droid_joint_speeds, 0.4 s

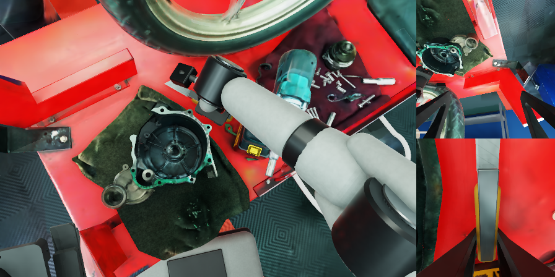R joints -50 -5 -60 -31 16 56 -30, 523 -96 14, 6 -5 -100, 75 -65 8, 24. L joints 51 100 100 -141 17 -49 -88, 305 192 304, 32 1 -95, -1 100 1, 89. Camera 309 32 651, 22 -14 -96, -20 -98 10

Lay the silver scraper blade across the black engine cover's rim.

[-0.14, 0.19, -0.16, -0.34, 0.32, 0.18, 0.09, 0.83, 0.00, 0.00, 0.00, 0.00, 0.00, 0.00, 0.00, 0.01]
